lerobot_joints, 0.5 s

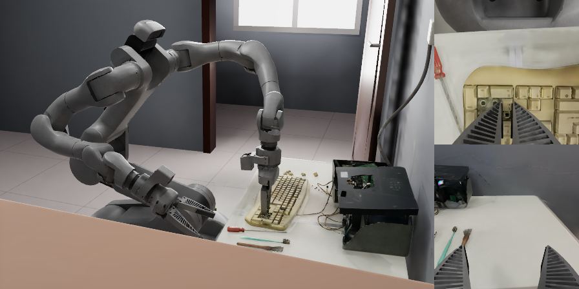R joints -115 3 31 -154 19 -26 18, 345 -358 132, 90 0 -43, 0 -100 0, 119. L joints -50 9 125 -82 -4 -22 -57, 452 -31 39, 0 0 -100, 1 100 0, 13. Base. Camera 791 -1495 831, -32 88 -34, 94 34 0
{"right_j1.pos": -115.1, "right_j2.pos": 3.5, "right_j3.pos": 31.5, "right_j4.pos": -154.0, "right_j5.pos": 19.1, "right_j6.pos": -26.0, "right_j7.pos": 18.3, "right_grip.pos": 99, "left_j1.pos": -50.3, "left_j2.pos": 8.8, "left_j3.pos": 124.7, "left_j4.pos": -81.7, "left_j5.pos": -3.7, "left_j6.pos": -21.7, "left_j7.pos": -57.1, "left_grip.pos": 11, "forward.pos": 0.0, "left.pos": 0.0, "turn_left.pos": 0.0}

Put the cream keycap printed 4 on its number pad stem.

{"right_j1.pos": -115.1, "right_j2.pos": 3.5, "right_j3.pos": 31.5, "right_j4.pos": -154.0, "right_j5.pos": 19.1, "right_j6.pos": -26.0, "right_j7.pos": 18.3, "right_grip.pos": 99, "left_j1.pos": -50.3, "left_j2.pos": 8.8, "left_j3.pos": 124.7, "left_j4.pos": -81.7, "left_j5.pos": -3.7, "left_j6.pos": -21.7, "left_j7.pos": -57.1, "left_grip.pos": 23, "forward.pos": -0.3, "left.pos": 0.1, "turn_left.pos": 0.0}
